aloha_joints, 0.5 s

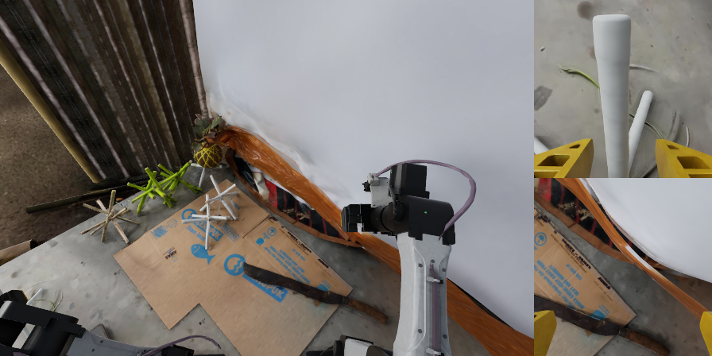R joints -13 77 99 -83 -5 -10, 278 -260 318, 49 -3 -87, -2 -100 2, 94. L joints 81 135 116 -53 31 43, 162 716 82, 55 19 -82, 51 -85 15, 39. Camera -57 23 887, 64 -4 -77, -3 -100 3
[1.420, 2.357, 2.023, -0.929, 0.546, 0.746, 0.42, -0.222, 1.340, 1.720, -1.444, -0.079, -0.182, 1.00]

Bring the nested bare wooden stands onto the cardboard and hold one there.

[1.464, 2.295, 2.104, -1.075, 0.554, 0.793, 0.42, -0.222, 1.340, 1.720, -1.444, -0.079, -0.182, 1.00]
